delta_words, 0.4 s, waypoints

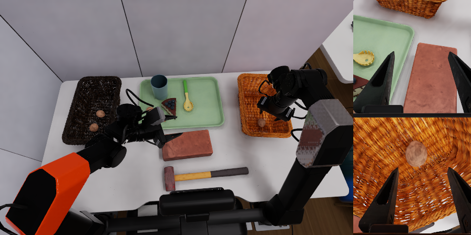R 360 671 316, 13 99 4, 81 -8 -58, 53. L -4 594 244, 90 31 31, 32 1 -95, 59. Camera 766, 0 91 42, 100 0 0

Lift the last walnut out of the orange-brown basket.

R right 4 down 20 away 4 tipnear 6 cw 2 tipleft 2 open 1 L right 13 down 3 near 10 cw 2 tipright 1 open 1
